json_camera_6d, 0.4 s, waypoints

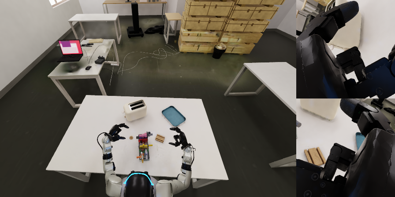R 167 277 890, -99 -10 14, 15 -90 41, 89, tips -3 30 132, -4 135 128, -40 44 61. L -171 265 928, 87 35 34, -25 92 -29, 67, tips -7 -45 133, -8 -123 135, -41 -42 56. Camera 1088, 0 -67 -74
{"right": {"position": [0.167, 0.277, 0.890], "rotation": [-0.080, -0.428, -0.900, 0.153, -0.898, 0.414], "gripper": 0.089, "thumb": [-0.003, 0.030, 0.132], "index": [-0.004, 0.135, 0.128], "middle": [-0.040, 0.044, 0.061]}, "left": {"position": [-0.171, 0.265, 0.928], "rotation": [0.420, -0.168, -0.892, -0.253, 0.922, -0.293], "gripper": 0.067, "thumb": [-0.007, -0.045, 0.133], "index": [-0.008, -0.123, 0.135], "middle": [-0.041, -0.042, 0.056]}}

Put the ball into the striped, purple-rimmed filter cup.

{"right": {"position": [0.169, 0.276, 0.889], "rotation": [-0.084, -0.428, -0.900, 0.164, -0.897, 0.411], "gripper": 0.094, "thumb": [-0.002, 0.031, 0.132], "index": [-0.004, 0.134, 0.128], "middle": [-0.040, 0.044, 0.061]}, "left": {"position": [-0.229, 0.262, 0.906], "rotation": [0.173, -0.333, -0.927, -0.006, 0.941, -0.339], "gripper": 0.091, "thumb": [-0.009, -0.036, 0.132], "index": [-0.010, -0.132, 0.135], "middle": [-0.041, -0.042, 0.056]}}
